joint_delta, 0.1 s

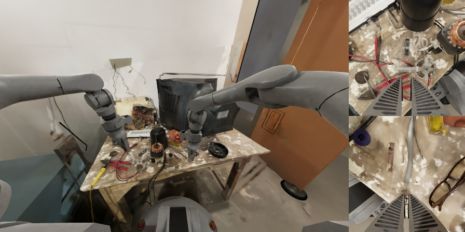R joints 34 -18 -127 -80 112 -62 -1, 351 -97 15, 0 -1 -100, 79 -61 0, 7. L joints -38 69 108 -104 -107 79 11, 332 310 128, 12 -7 -99, -53 -85 0, 19. Base. Camera -121 26 589, 89 -1 -45, 0 -100 1

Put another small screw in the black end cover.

R500499500499499500503493 L500500500500500500500499 B500500500
